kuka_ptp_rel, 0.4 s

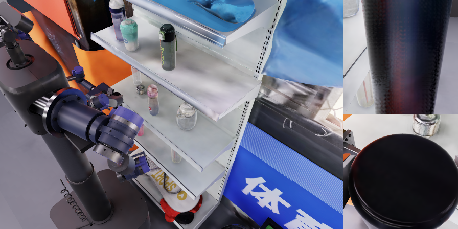R joints 112 -101 -138 -97 -22 71 35, 338 112 556, 71 44 -54, 53 -85 1, 58. L joints 91 94 -98 -85 -83 73 94, 333 153 462, 14 -98 -13, -99 -14 1, 90. Camera -194 -886 1601, 47 47 -75, 71 -71 0

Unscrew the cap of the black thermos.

R: PTP_REL {A1 1.02, A2 0.65, A3 -1.10, A4 -0.20, A5 0.59, A6 0.97, A7 1.44}
R: GRIP(18.7)
L: PTP_REL {A1 -0.22, A2 1.59, A3 1.41, A4 -0.03, A5 2.07, A6 -1.79, A7 -0.73}
